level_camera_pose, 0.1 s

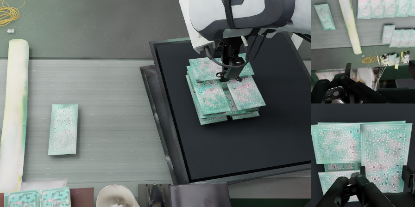R 194 703 589, 0 100 0, -19 0 98, 57. L -357 441 340, -2 87 50, -100 -1 -3, 88. Camera 852, 5 82 57, 100 -6 0
R549676397500600500481500598057 L411610335498587550400499497088

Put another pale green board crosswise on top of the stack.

R549677398500600500481500598022
